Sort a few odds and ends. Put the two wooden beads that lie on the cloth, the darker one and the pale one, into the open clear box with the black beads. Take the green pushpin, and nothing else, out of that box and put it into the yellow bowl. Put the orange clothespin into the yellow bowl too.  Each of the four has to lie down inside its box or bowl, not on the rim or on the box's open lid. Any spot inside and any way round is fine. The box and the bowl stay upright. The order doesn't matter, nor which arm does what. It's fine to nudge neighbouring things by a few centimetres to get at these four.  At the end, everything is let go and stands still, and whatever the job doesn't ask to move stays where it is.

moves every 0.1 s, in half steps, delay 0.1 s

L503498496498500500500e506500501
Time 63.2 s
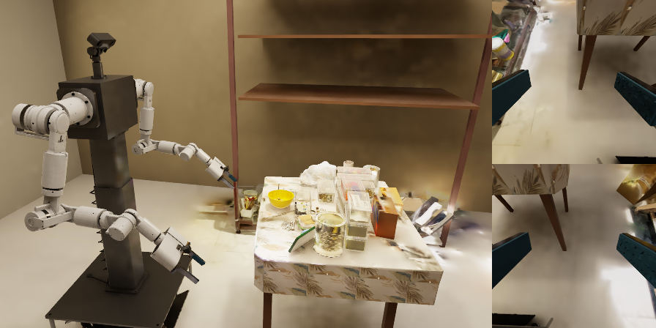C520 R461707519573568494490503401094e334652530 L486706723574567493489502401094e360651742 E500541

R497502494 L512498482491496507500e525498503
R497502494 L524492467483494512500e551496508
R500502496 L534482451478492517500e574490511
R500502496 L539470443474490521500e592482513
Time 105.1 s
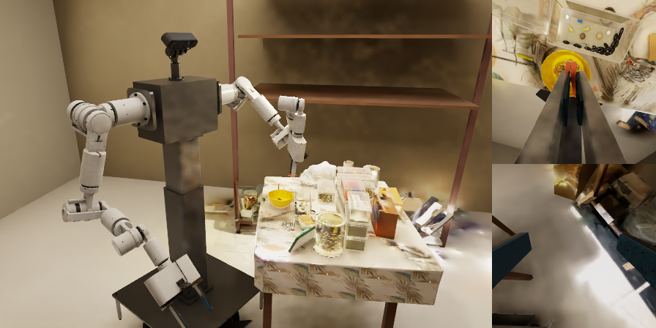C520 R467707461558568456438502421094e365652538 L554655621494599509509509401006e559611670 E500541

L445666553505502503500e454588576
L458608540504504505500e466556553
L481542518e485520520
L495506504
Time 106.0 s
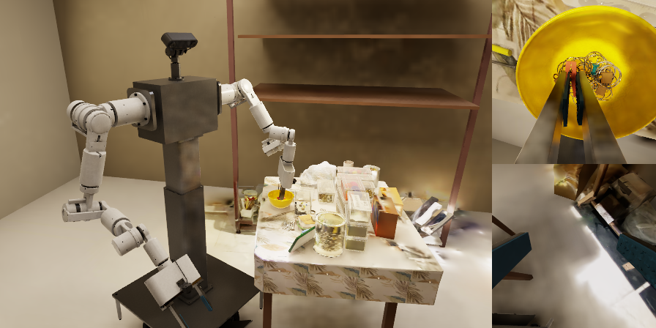C520 R467707461558568456438502421094e365652538 L545684629491599512507513401013e551627682 E500541

L500496500500500500507
L500492500
L500484500500500500527
L500476500500500500527
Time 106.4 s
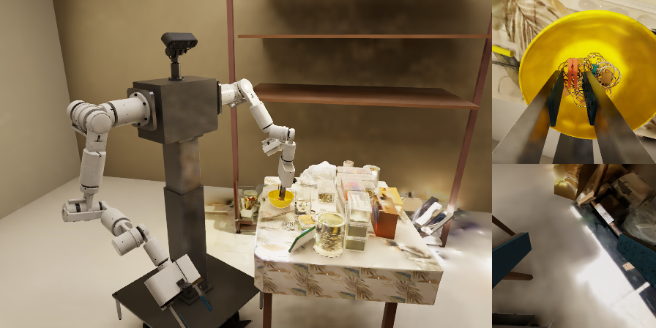C520 R467707461558568456438502421094e365652538 L545682630491599513507513401030e552626682 E500541

L500484500500500500517
hold
hold
hold
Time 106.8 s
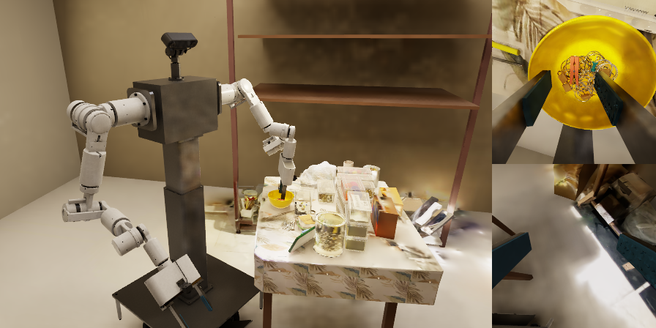C520 R467707461558568456438502421094e365652538 L545680630491599513507513401047e555622681 E500541

L518464488495500497500e518480493
L556384467486498489500e554430484
L575326462479498484500e577390481
L556356477481500487500e558406489
L524436491492502493500e523458497
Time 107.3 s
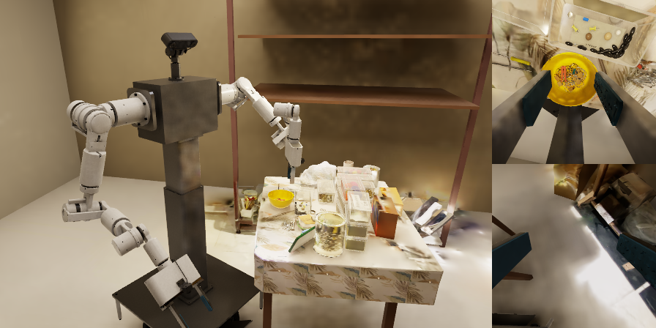C520 R467707461558568456438502421094e365652538 L556655623498600502508502400047e562612679 E500541

L504488499
hold
hold
hold
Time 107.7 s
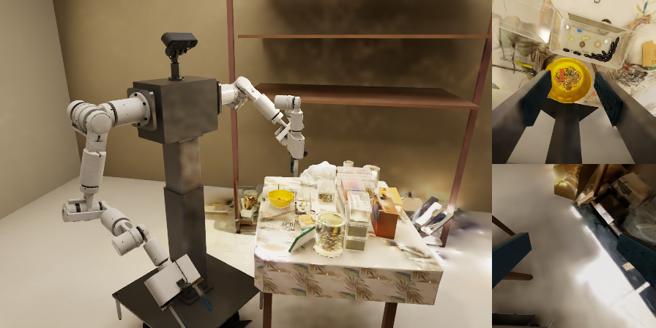C520 R467707461558568456438502421094e365652538 L558650623500600500508500400047e565607679 E500541

hold
hold
hold
hold
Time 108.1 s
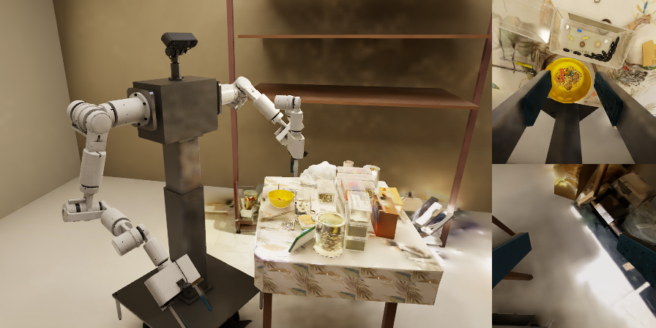C520 R467707461558568456438502421094e365652538 L557650623500600500508500400047e565607679 E500541

hold
hold
hold
hold
